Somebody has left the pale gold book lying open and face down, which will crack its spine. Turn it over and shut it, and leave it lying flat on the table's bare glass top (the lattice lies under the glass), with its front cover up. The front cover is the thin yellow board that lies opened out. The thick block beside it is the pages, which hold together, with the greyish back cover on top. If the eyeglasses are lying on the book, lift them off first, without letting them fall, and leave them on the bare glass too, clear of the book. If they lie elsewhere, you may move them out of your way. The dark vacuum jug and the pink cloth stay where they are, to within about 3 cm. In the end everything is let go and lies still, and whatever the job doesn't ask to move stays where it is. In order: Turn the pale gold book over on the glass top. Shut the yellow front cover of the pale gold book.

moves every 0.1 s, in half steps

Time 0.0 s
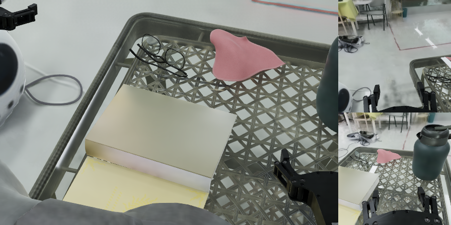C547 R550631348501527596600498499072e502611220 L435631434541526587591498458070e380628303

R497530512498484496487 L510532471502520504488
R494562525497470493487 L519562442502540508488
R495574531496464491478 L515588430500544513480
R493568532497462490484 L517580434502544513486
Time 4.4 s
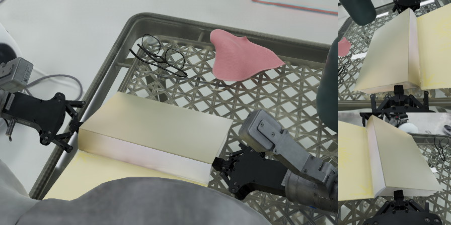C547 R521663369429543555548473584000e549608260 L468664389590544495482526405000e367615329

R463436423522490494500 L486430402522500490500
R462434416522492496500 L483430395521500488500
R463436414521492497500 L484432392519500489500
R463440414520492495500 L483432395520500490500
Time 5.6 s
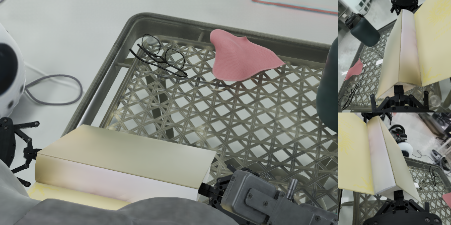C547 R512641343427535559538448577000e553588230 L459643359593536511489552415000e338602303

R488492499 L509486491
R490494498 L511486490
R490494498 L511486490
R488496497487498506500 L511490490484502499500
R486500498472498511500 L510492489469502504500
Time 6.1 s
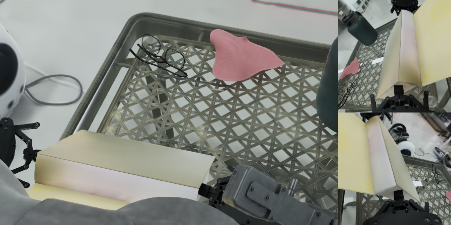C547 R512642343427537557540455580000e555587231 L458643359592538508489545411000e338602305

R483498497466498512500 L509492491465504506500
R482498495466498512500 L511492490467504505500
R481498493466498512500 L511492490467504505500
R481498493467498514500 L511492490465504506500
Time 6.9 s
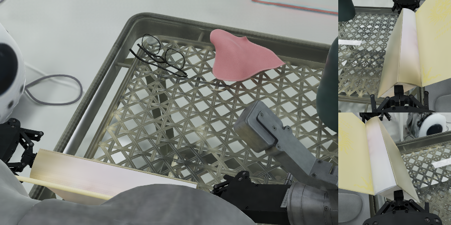C547 R511645341422550537545504589000e562583241 L457646357585551485486496401000e343605314

R481490493468498516500 L511486486464504504500
R481490493468498516500 L509488487465504506500
R480490496468500516500 L509488487465504506500
R481490498468500516500 L509488487465504506500
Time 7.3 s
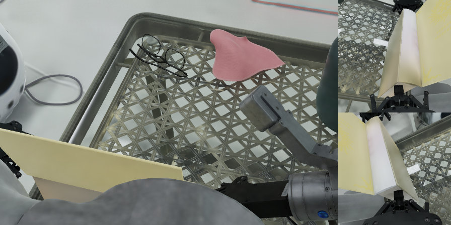C547 R510646339417551523544534583000e563586247 L456646356581551470487466407000e347606320

R481488498468500517500e508506534 L509486487463504507500
R481488498468500517500e509502538 L510486489463502507500
R483492502466498517500 L514488493464502504500e520490546
R485492510466500517500 L515494499462504505500e523486553
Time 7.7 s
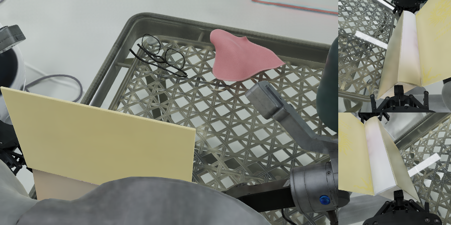C547 R509646338413548511541558570000e564587255 L456646356577547457491442419000e352606328

R483496524468500517500 L514502511464504508500
R488502530468498517500e503506576 L520500519464504508500
R495504549494498510500e506496568 L528502535490504498500
R505504560517496498500 L536506547516504488500e529484542
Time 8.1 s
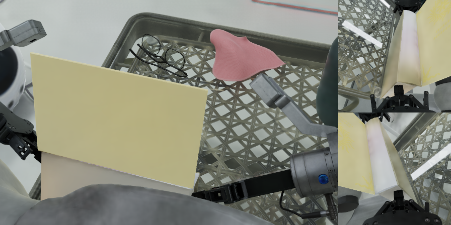C547 R511649345411545506539568562000e563590266 L458649363575545451493432427000e359605337

R504506567527498496500 L536510551523504487500e525482539
R500510569528498498500 L534514552523504489500
R501516566528498498500 L536518551525502488500
R500520564527498496500e489508545 L536520547525502488500
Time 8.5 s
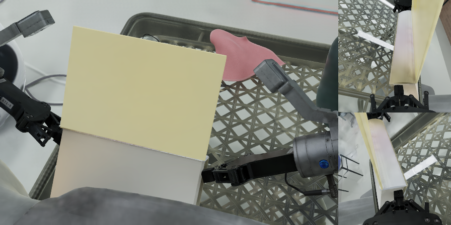C547 R515654358414549515543553573000e561593273 L462654376577549459489447416000e364603343

R496528555527498496500e490506540 L534526539523504487500e530496521
R493532546527496496500 L533530531523504487500e527496520
R487536533525496497500 L527536518523502489500
R484536523525496497500 L524534508523502489500
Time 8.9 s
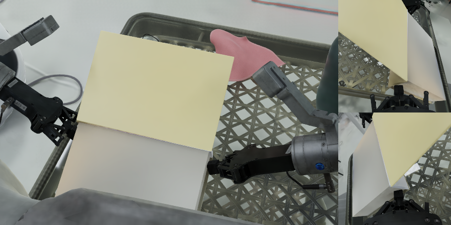C547 R518662366417551524545535582000e559595278 L465663384580551468486464408000e368603345

R481522511515496499500 L521520497513504489500
R479520508512498501500 L521516492511504490500
R480520510515498499500e497502508 L521518492514504491500
R478522506515498499500e497500508 L520518490512504492500e506502499
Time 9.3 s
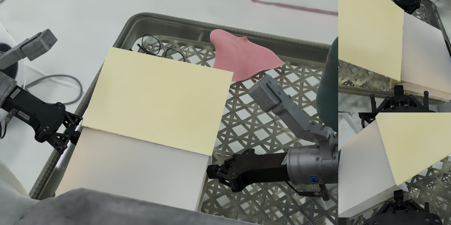C547 R518668368419551529547525585000e558597278 L465669386582551473485475405000e369605344

R480512501510496502500 L521508488507504492500e506500504
R479506503510496502500 L521502488509504491500
R478506504513496500500 L520502490511502490500
R475508503513496500500 L516504488511502490500
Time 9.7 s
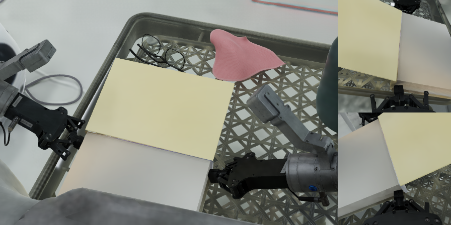C547 R519670368420551532547518587000e558597278 L466671386583551477484481403000e369605344

R474508501513496500500 L516504488511504490500
R474502501510496502500 L516498488505504493500
R476502501513496500500 L519498489512502492500
R477504502523496498500e501500493 L520498490522502490500
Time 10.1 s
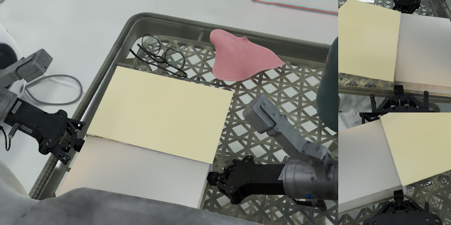C547 R519673369422551536547510588000e557598277 L465674386584551481484490402000e368606342

R476498501516496501500e502498495 L517494485513504489500
R476494496504496503500 L518490482503504492500
R475494499 L519490484500504496500
R476494501502496504500 L518490487500504496500
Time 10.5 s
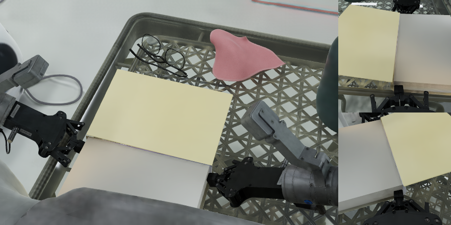C547 R519673369423550539547503588000e558597276 L465674386585550484483496401000e367606341

R476494501502496504500 L518490487500504496500
R476494501502496504500 L518490487500504496500
R476494501502496504500 L518490487500504496500
R476494501502496504500 L518490487500504496500
R504498494504494505500 L494494496502502495500
R530502488506494504500 L468498507504502494500
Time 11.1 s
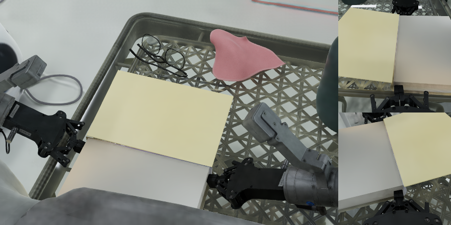C547 R519673367421548538544502590000e558597276 L465673386586548483482498402000e367606341

R550490485506498499514 L472500529508500494500
R561472479507502497514 L489502547513498496500
R550446471511500495533 L527494565517502494500
R540432463511500495526 L544494581515504495500
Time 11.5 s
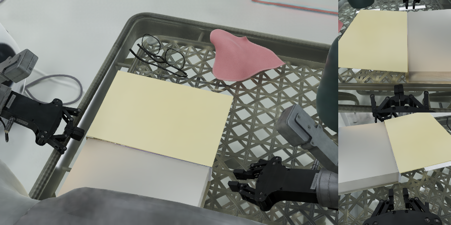C547 R529665363422547541544495590024e562592271 L464674396588546486481508402000e373606344

R526428465513500496538 L561482571508502498500
R517434465513500496526 L568474554
R505454473507498497530 L543452524498506501500
R504472480504500498519 L517430503495512503500
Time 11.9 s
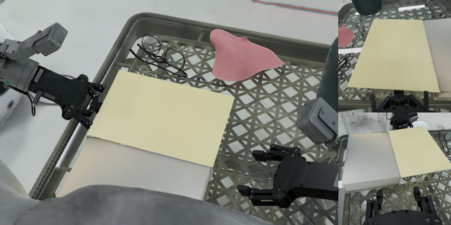C547 R533654358423545544544487589058e567583262 L474669404587547485479508403000e387603351

R500486491502500499512 L498418483493524503500
R502498495 L497414466495536503500
L492428446495538503500
L490440429492538502500
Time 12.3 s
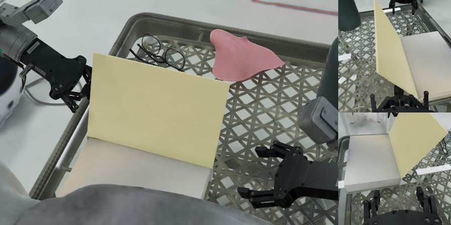C547 R533652357423545545544486589068e567581261 L473653397580548464458502409000e385597356

L483464419496536502500
L474488419503536505500
L476508414501530502500
L476524414501524502500
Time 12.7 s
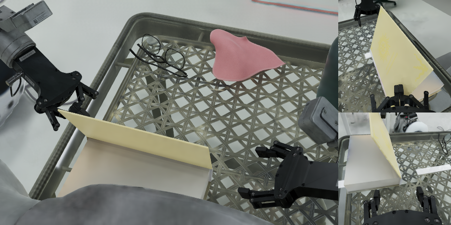C547 R533652357423545545544486589068e567581261 L469649379568547444437500423000e379589359

L479544419500512500500
L480558425e465502488
L483562442e483502493
L486562458
